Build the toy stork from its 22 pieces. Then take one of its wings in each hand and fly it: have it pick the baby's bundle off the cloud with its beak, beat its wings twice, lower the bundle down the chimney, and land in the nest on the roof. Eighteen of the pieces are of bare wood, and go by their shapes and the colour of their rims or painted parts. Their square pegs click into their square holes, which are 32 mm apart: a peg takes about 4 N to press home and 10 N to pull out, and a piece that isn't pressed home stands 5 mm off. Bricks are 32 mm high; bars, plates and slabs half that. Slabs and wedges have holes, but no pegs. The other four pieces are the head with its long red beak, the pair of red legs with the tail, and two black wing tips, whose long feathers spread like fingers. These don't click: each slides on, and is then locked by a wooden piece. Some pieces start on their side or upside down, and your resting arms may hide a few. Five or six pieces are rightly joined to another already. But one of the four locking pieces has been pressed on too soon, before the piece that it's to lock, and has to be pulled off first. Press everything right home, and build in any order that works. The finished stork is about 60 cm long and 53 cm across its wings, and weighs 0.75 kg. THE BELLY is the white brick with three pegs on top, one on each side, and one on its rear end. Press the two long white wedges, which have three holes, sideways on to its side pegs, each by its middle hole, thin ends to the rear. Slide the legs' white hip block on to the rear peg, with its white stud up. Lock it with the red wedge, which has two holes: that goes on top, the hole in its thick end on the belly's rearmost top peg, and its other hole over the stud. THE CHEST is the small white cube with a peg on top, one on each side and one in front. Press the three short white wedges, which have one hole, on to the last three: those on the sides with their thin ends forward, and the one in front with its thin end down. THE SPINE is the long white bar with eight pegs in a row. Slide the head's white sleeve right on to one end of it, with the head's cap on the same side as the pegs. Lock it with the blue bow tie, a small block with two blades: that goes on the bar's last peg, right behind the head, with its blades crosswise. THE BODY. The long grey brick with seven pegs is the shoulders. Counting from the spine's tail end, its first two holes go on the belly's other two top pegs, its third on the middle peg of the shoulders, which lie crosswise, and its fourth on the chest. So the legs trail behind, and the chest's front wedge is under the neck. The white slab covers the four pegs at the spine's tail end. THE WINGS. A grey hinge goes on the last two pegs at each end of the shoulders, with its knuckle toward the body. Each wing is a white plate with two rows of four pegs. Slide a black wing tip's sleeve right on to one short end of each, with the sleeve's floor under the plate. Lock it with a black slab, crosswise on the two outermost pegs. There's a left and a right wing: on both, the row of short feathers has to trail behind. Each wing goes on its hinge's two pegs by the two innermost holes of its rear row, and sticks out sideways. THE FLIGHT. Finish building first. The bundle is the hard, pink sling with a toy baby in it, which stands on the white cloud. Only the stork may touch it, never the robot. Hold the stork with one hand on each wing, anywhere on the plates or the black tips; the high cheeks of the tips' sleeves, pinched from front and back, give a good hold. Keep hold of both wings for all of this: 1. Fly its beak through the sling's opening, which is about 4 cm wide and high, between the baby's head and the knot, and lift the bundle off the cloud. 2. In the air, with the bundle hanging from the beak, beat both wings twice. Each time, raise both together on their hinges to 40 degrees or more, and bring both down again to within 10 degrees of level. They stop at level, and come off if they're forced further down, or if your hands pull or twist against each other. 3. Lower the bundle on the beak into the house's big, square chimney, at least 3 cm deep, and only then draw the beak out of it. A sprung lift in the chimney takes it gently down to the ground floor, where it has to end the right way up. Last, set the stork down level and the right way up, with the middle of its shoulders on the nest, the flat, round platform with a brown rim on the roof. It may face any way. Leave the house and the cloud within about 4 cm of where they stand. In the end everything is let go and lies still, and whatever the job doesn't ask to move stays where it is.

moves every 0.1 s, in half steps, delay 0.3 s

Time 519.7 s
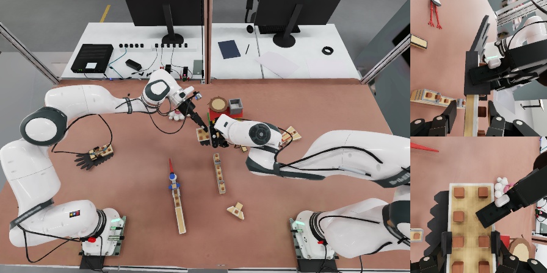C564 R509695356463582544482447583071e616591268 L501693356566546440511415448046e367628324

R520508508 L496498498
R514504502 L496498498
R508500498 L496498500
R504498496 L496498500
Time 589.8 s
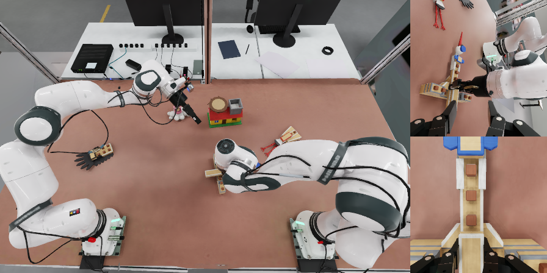C564 R524748320507600500516499401032e595601276 L492686364566546440512415448046e363627323

hold
R504516498500500500490
R508528496500500496490
R508528496
R512536492
R516538490496502494490
R516536492496502494490
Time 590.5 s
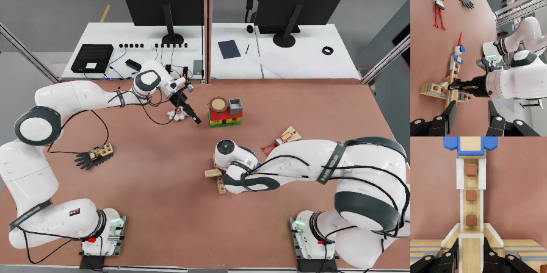C564 R524749320506600500516499401032e594601277 L492686364566546440512415448046e363627323

R516536492496502494490
R516536492496500494490
R516536492496500494490
R516536492496500494490
R508520496498500496490
R502504500500500500490
R502504500
R502504500
R502504500
R502504500
R502504500
R502504500
R502504500
R502504500
R502504500
R502504500
R502504500
R502504500
R502504500
R502504500498502500519
R502504500498502500519
R502504500498502500519
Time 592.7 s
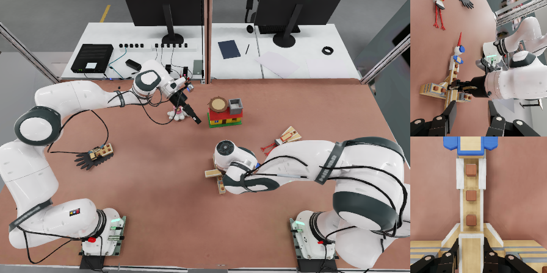C564 R524750320507600501516499401032e594602277 L492686364566546440512415448046e363627323

R502504498498500500513
R498498494
R496494492
R494490494
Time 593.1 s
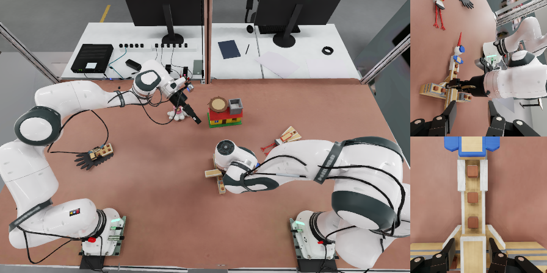C564 R525751321507600501515500401050e593602277 L492686364566546440512415448046e363627323

R494490494
R494490494
R496492494
R498492494
R500478496
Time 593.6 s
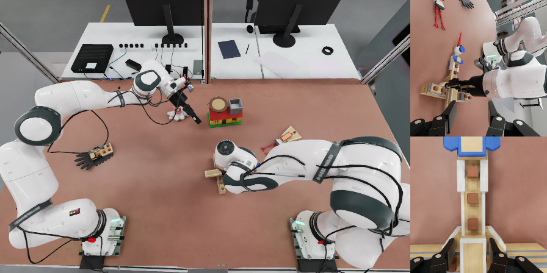C564 R525751321507600501515499401051e593602277 L492686364566546440512415448046e363627323

R500464498500500498500
R500438498500496498500
R500416498
R500414496498468500500
